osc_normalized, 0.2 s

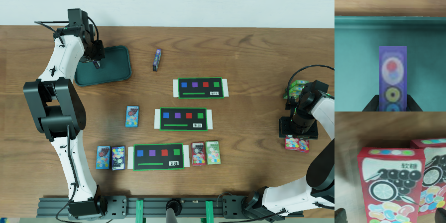R 237 -434 46, -17 -29 -94, -14 -94 32, 64. L 556 312 70, 38 9 -92, 19 -98 -1, 16. Camera 65 32 799, 33 -1 -94, 0 -100 1

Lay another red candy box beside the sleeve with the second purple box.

[-0.001, -0.010, -0.035, -0.007, 0.021, -0.004, -0.29, -0.018, -0.014, 0.037, -0.011, -0.006, 0.001, 0.68]
